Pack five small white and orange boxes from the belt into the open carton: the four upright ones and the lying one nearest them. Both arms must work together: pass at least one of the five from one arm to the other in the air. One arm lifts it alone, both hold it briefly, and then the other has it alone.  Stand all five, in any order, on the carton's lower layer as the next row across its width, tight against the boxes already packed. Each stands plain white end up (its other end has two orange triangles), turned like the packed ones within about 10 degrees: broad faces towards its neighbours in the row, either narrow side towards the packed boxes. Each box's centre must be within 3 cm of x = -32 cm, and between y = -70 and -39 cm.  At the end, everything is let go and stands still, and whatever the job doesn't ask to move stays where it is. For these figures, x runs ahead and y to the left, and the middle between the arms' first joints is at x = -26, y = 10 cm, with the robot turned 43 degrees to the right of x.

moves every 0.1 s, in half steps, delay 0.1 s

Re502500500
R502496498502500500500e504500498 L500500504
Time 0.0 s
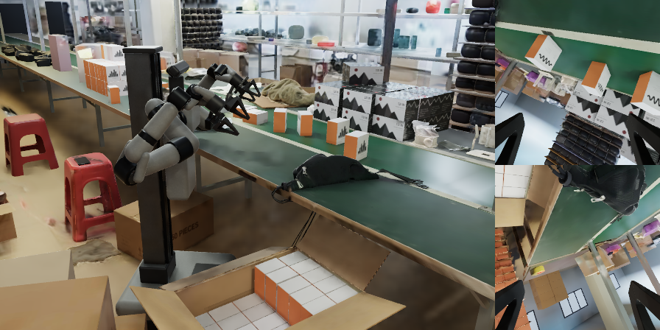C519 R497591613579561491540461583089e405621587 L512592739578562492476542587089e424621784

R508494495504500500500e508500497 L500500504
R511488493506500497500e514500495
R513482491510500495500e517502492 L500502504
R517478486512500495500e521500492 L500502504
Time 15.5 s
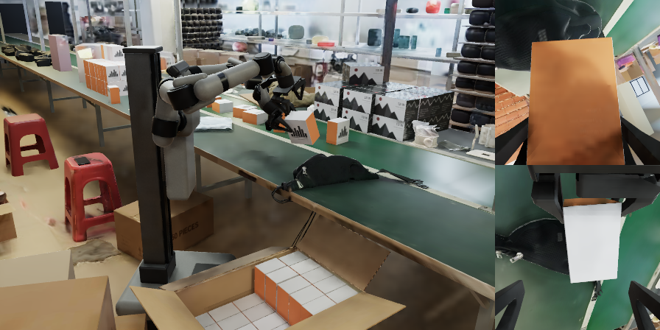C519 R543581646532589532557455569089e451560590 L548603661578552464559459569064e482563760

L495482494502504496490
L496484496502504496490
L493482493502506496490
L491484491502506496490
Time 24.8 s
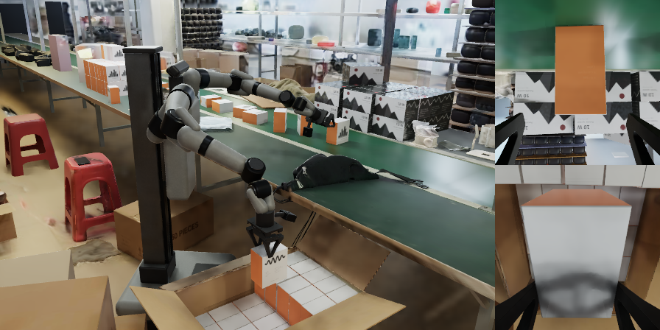C519 R514672543500600500556500417062e446581581 L596625754564555553437499578088e483577767

R502512496 L503506506
R504508496 L503506506498496500500
R501510494 L503506506
R501510492 L503506508498496500500
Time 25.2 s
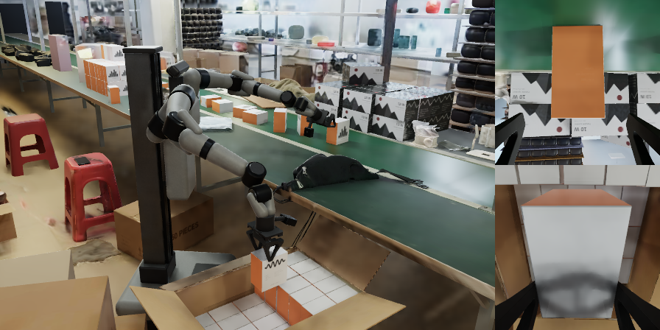C519 R514675543499600500555501416062e447583581 L596626755563556554435499576088e484578766

R502514496500502500490 L505504508498494500500
R504512498 L505504506
R504506498 L502504502
R504502496 L500504502
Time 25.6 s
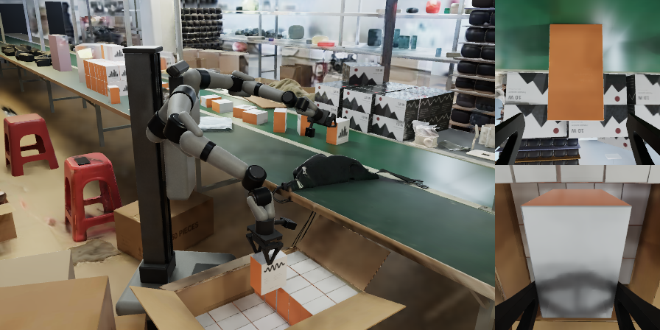C519 R513677542499600501554501416062e448584581 L597626757562556555434500575088e484579766

R506498497
R504498498 L498504498
R504498498 L498504498
R504498498 L498504498
R504498498
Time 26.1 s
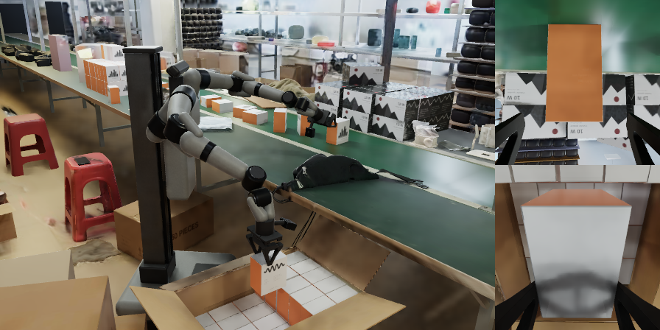C519 R513677542499600501554501416062e448584581 L597626757562556555434500575088e485579766

hold
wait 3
R502512496 L506506503
R501524492498500502490 L513512509
R497548494 L526528521
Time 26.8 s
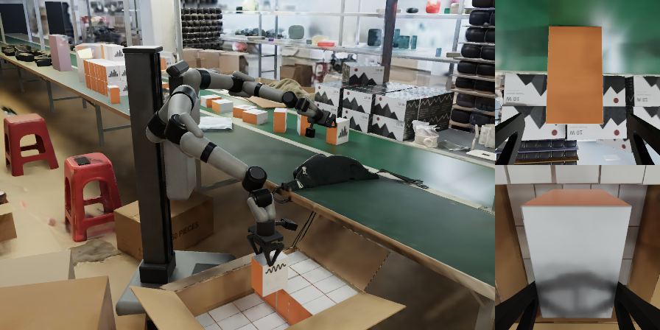C519 R514678541500600500554500416062e449586581 L598627757561557555433501574088e485580765

R500564498498498502490 L535538531
R498574502 L535542529
R497578506 L534540523500506502500
R497556506 L525528512
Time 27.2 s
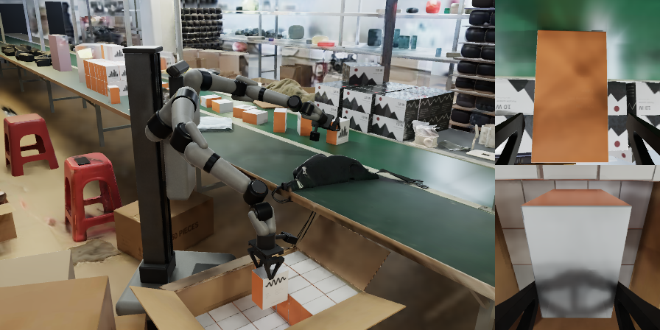C519 R515690539499600498554499416062e453593582 L604634763561557556432501573088e489584763

R498556504 L515520509
R498566500 L515514507
R498552504 L511510507
R499542510 L504506504502502502460
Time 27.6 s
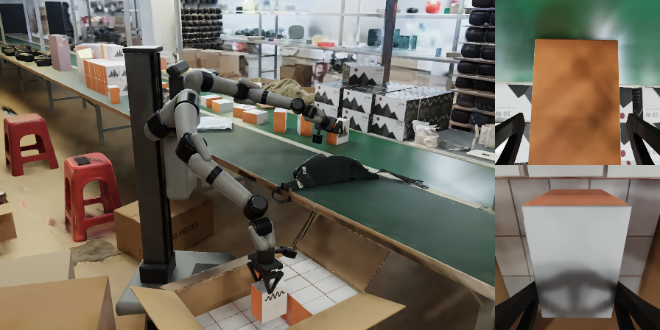C519 R514702539499600498554499416062e456601584 L608637766561557555433501574088e491587760

R500540504 L502504500502502502460
R498536502 L502500500500502500460
R499536506 L502500502500502500460
R501530506 L502500502500502500460
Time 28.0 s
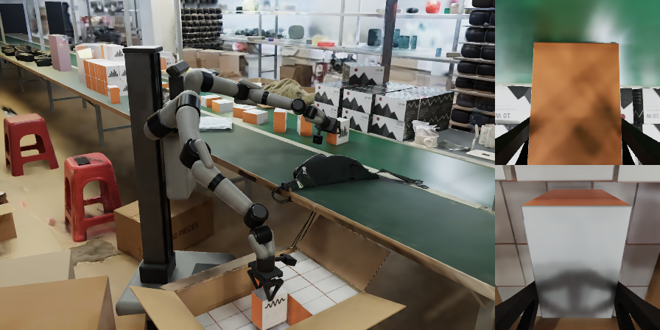C519 R515709539499600498554499416062e459607586 L608638766561557555433501574062e492587760

R499526506 L502502502500502500460
R499514506502500502514 L500494500
R498506502500500502507 L500486500
R498502502500500500506 L495468492502502500490
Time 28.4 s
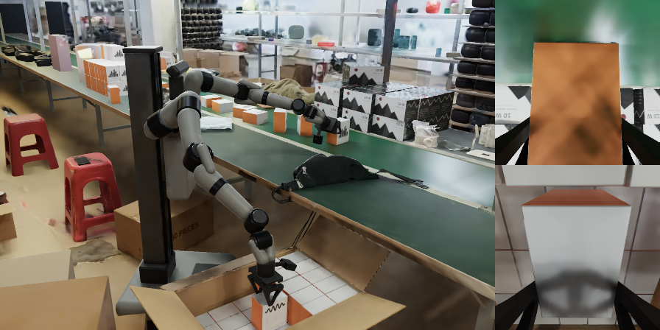C519 R515713540499600498554499416065e461610587 L608638766562557554433501575062e491587760

R498502504 L490452485
R496490502 L483434472504506498490
R496480502 L475434468506510497490
R496482498 L482450478506508497490
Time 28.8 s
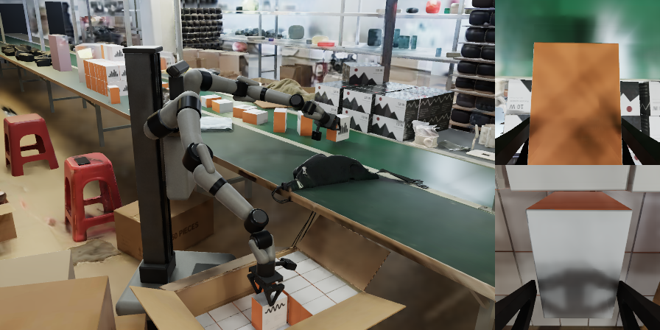C519 R515713541499600499554500416068e460609587 L606630759564557551437501578062e489584762

R498456498500498500516 L478464478506508499490
R499434506500496500516 L469470467508512501490
R502432502498496498509 L472470463508512499490
R503432508498490496500 L476468466506512497490
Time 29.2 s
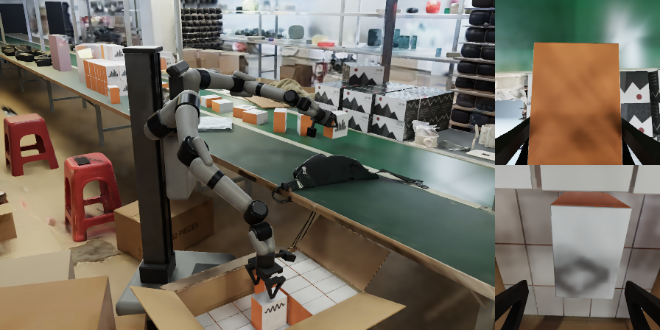C519 R515704542499600499556500417083e456602584 L601625751569555547445497583062e486579765

R499438526498482496500 L475474470508512497490
R501434534499480494500 L472470467508514497490
R501452514499488494500 L482480478504508498490
R497452512497488494500 L484478480506508497490
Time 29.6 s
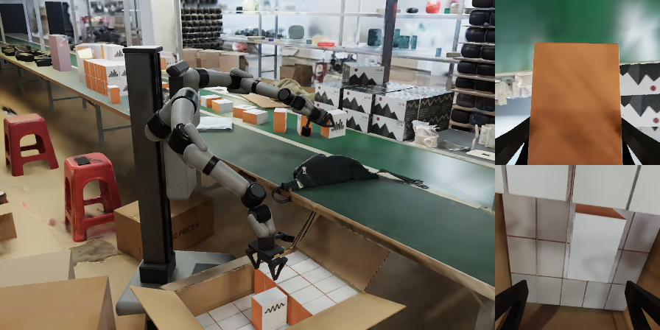C519 R516692548503600499566497425083e450591581 L596622742573554542454495589062e482575767

R497448530498480496500 L477480474508512497490
R502436542499476494500 L472472461508516495490
R504452522499484494500 L483478476506510497490
R496454517498486496500 L484480480506510497490
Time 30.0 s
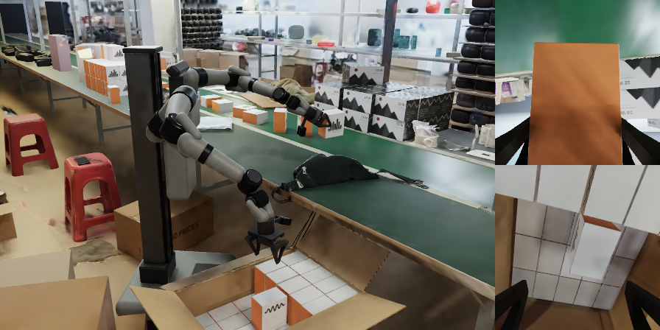C519 R517682554507600499575494434083e445583580 L591620735577552537462492592062e480573768

R495450529500480496500 L477482470508514497490
R496444543500476496500 L473476456508520497490
R502456522500486496500 L485480473506512497490
R496456521500484496500 L486480479506510495490
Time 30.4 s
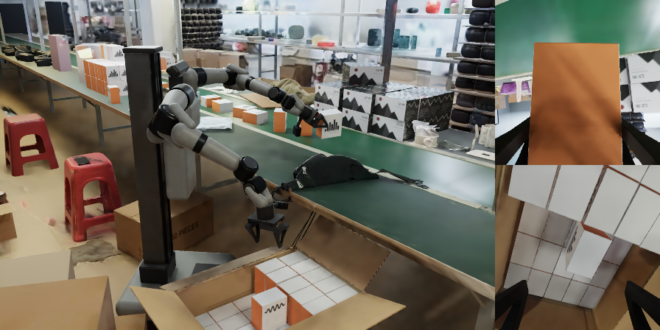C519 R519672559513599498582489444083e439576581 L587618728581551531471489595062e478571769

R491452533500478498500 L479480470508514497490
R490444541500476498500 L471478455508518497490
R500456524500486496500 L485482473506512497490
R496458522500486496500 L486482477506512497490
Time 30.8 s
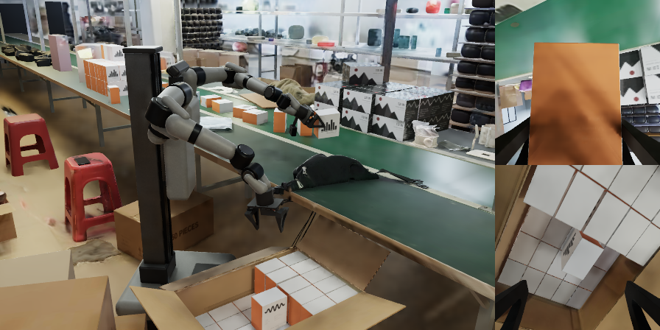C519 R519662564517599500589485456083e434571582 L583616721584549525480485597062e477569769

R495450533500480496500 L479482472506514497490
R494444543500476498500 L473478456508518497490
R496460522500486498500 L485482473506512495490
R496462522500486498500 L485482475504512496490
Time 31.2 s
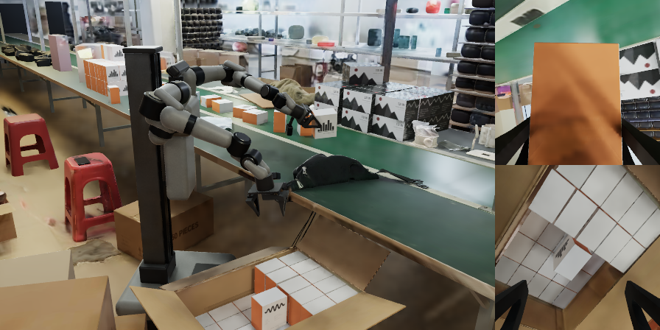C519 R520652570521598501593481468083e429566583 L579614714586548518490481598062e475567769

R497452534500480496500 L479482468506514497490
R501440546499474494500 L473480456508518497490
R497460526500484498500 L483484472506512497490
R496464524500486498500 L483484472506512497490
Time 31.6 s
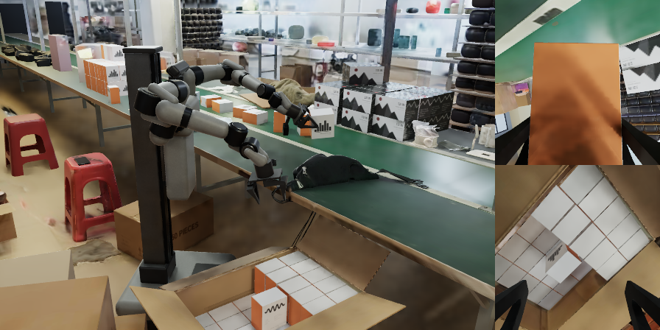C519 R521643577524597504596478481083e425563584 L575613708588547511499478598062e474566769

R502454538500480496500 L478482464506516497490
R507438548499476494500 L473480452506518497490
R503456528498486496500 L483484472506512497490
R501464528498486498500 L483486474506512497490
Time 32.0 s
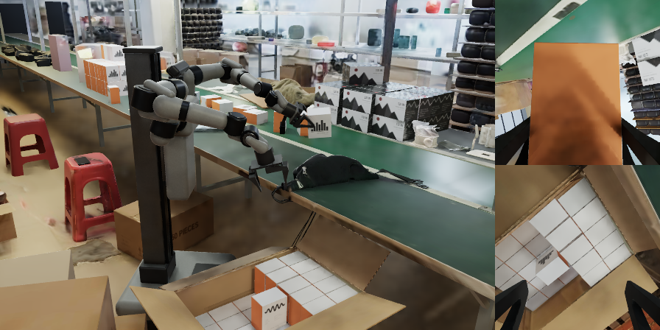C519 R522634584527596508596474494083e423561585 L571610702589546505508475597062e474564769

R502458540500480498500 L478484462506516497490e500498500
R509442551499476494500 L473482452506520497490e502498498
R505460534500486496500 L483484468504512498490
R504468538500486498500 L483484470506512497490
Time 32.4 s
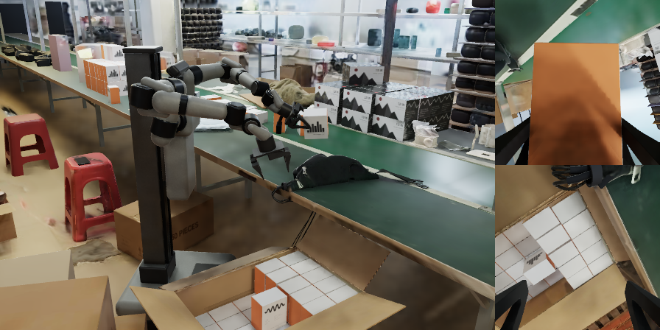C519 R524625590530595510595470506083e421559586 L566610695588547498518471594062e474564768

R505462548500480498500 L478478460506516495490
R510448559500476496500 L473476449506520495490
R506464542500484498500 L482482466504512496490
R506470544500484498500 L482482466504512496490
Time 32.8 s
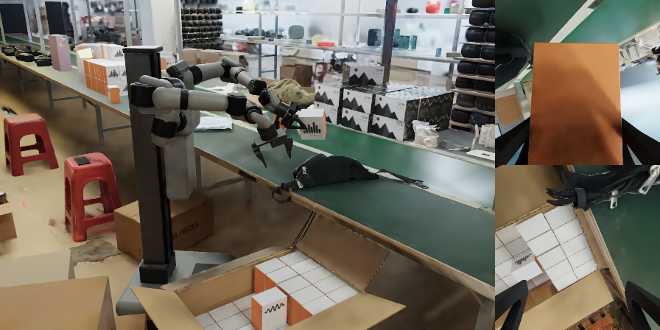C519 R527617597531594512593467518083e422558586 L562608688588546491526468591062e474563767

R509464551500480498500 L478480460506516497490
R517452565499474494500 L471478449508520497490
R509470545500484498500 L482478464504512496490
R506476544500486500500 L482480464504512496490
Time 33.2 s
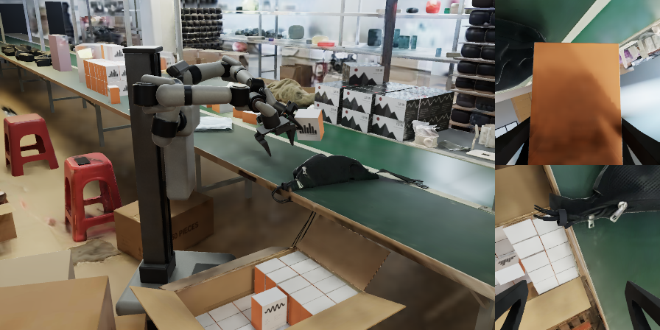C519 R530609606533593516588463530083e424558586 L558606681587547484535465587062e475561766

R511468553500480498500 L478480460506516495490
R517454565499476494500 L470474447506520495490
R508472543500484498500 L480478462504514496490
R508476539500486498500 L480480466504512498490
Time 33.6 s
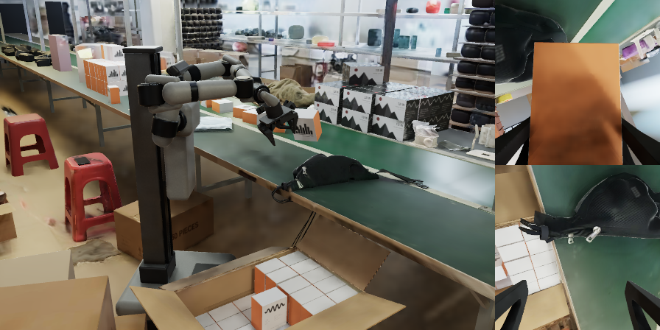C519 R533602616534592520582461541083e428558586 L553604674585547477543462582062e476560763

R515470549500482498500 L476482460506516497490
R519460564500478496500 L471478449506518495490
R510476543500484498500 L480482464504512496490
R508478541500484498500 L485484471504510498490
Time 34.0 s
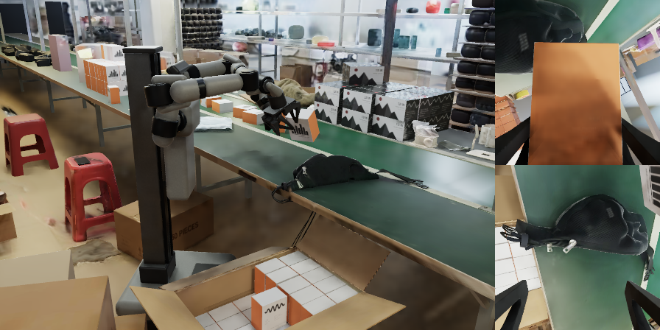C519 R536596625534591524575458551083e434558587 L549603666583547471550459576062e477559761

R513470547498482498500 L485484473504510498490
R516460561500478496500 L483482470502512498490
R511474545500486498500 L490486479502508498490
R507482533500488500500 L495488486
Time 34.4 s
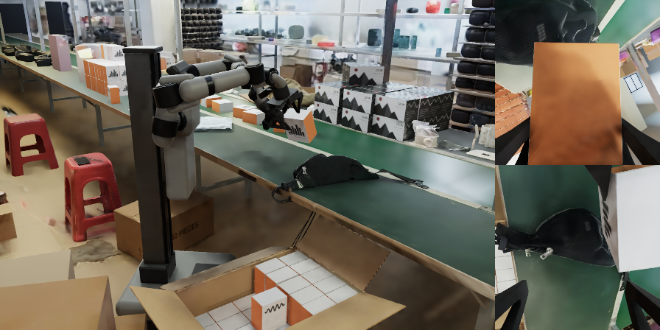C519 R540589634534590528567456559083e440559587 L546601661581548466556457571062e478558759

R507482531498488500500 L497488490502502496490
R507480533498488498500 L497488492
R505486530498490500500 L499488494500502496490
R504488522500492500500 L499488494
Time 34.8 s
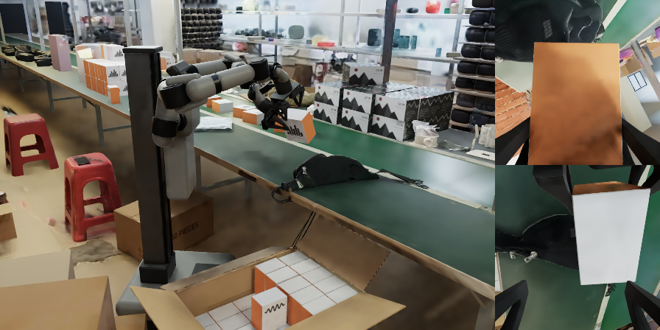C519 R542585640534589530562455564083e445559588 L545601659580548465557457570062e479558758

R502490518500494500500 L500488496e493488495
R499494510 L500490496e493486495
R499494508498496500500 L502488496
R501494510 L502494498
